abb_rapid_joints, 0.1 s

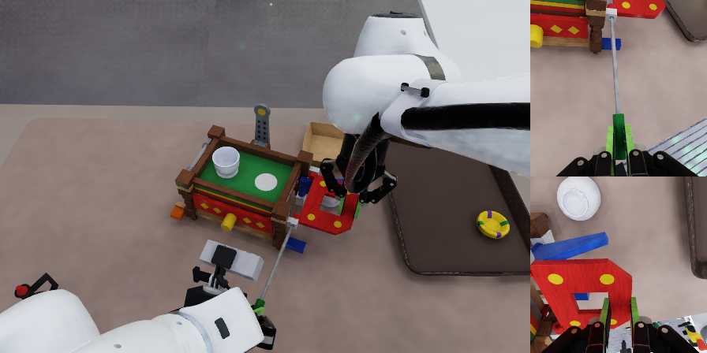R joints -22 2 44 -117 8 105 39, 444 -196 118, -30 7 -95, -31 -95 3, 25. L joints -18 -33 -55 -159 -17 169 -41, 236 -25 123, 49 -35 -80, -34 -92 20, 14. Camera 12 -52 743, 63 2 -78, 3 -100 0
T_ROB_R: MoveAbsJ [-21.5,2.4,44.4,-116.8,8.1,105.5,39.0], vmax, fine, tool0;
T_ROB_R: g_MoveTo 25.4;
T_ROB_L: MoveAbsJ [-18.2,-33.2,-54.6,-159.3,-16.6,168.9,-41.5], vmax, fine, tool0;
T_ROB_L: g_MoveTo 13.9;

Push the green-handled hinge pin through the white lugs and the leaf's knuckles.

T_ROB_R: MoveAbsJ [-21.6,1.9,44.3,-117.4,8.7,105.8,39.4], vmax, fine, tool0;
T_ROB_R: g_MoveTo 0.2;
T_ROB_L: MoveAbsJ [-17.1,-32.3,-55.0,-158.8,-16.1,169.4,-41.3], vmax, fine, tool0;
T_ROB_L: g_MoveTo 0.0;
